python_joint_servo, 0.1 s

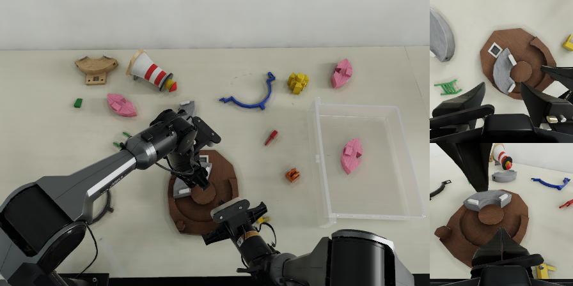R joints 79 105 -23 57 -47 -11, 201 -32 39, 72 37 -59, 46 -89 0, 0. L joints -41 108 -78 0 63 8, 276 57 97, 1 0 -100, -76 -65 -1, 68. Camera 9 -10 834, 42 -1 -91, -1 -100 0
right.servo_j([1.373, 1.841, -0.398, 1.000, -0.829, -0.199])
right.gripper.move(0.000)
left.servo_j([-0.709, 1.883, -1.355, 0.007, 1.096, 0.143])
left.gripper.move(0.068)

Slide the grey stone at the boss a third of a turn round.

right.servo_j([1.374, 1.877, -0.382, 0.952, -0.832, -0.150])
